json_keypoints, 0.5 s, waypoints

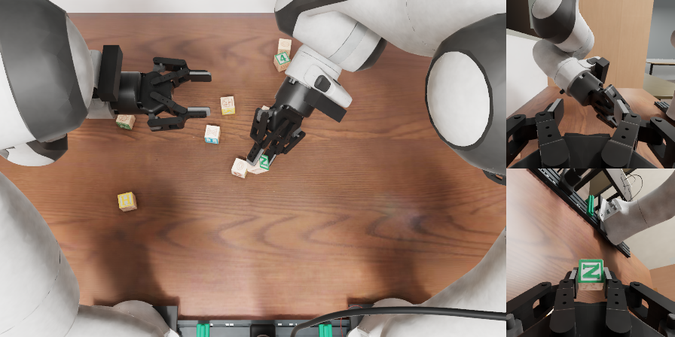R 322 3 138, -72 51 -47, -4 64 77, 27. L 410 107 225, -1 -100 0, -100 1 0, 60. Camera 31 33 883, 34 -2 -94, -1 -100 1
{"right": {"points": [409.0, -57.8, 194.0, 323.4, -11.8, 119.8, 321.3, 18.6, 156.1]}, "left": {"points": [410.7, 227.4, 224.8, 370.1, 107.6, 224.7, 449.9, 107.1, 224.5]}}

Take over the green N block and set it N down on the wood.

{"right": {"points": [466.8, -59.1, 218.7, 380.7, 11.4, 172.6, 380.2, 19.9, 191.0]}, "left": {"points": [409.0, 221.7, 225.4, 368.8, 101.8, 224.8, 448.8, 101.6, 224.6]}}
